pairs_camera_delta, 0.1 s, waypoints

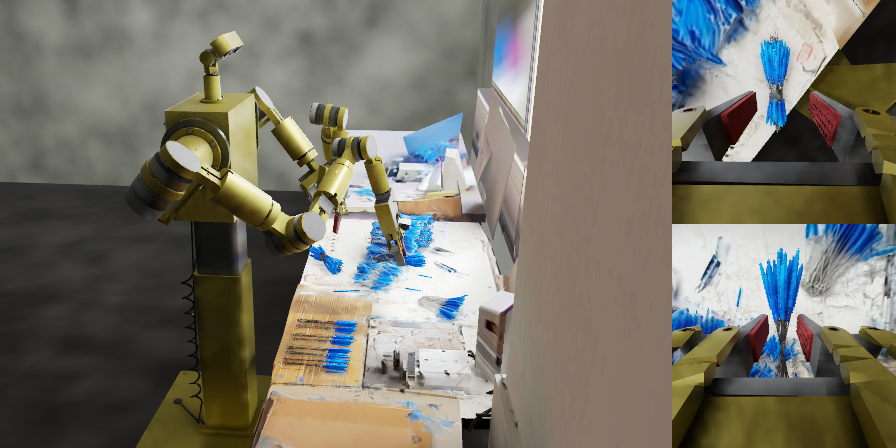R 184 93 1906, 29 84 47, -18 52 -83, 32. L -29 19 2087, -14 96 26, -84 2 -54, 57. Camera 851, 0 -94 -34

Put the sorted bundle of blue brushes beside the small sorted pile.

R: position x=+49 y=+8 z=+14 rotation rx=-0.1 ry=+0.2 rz=-0.2 grip=-32 | L: position x=+0 y=+0 z=+0 rotation rx=+0.3 ry=-0.6 rz=-0.6 grip=+1
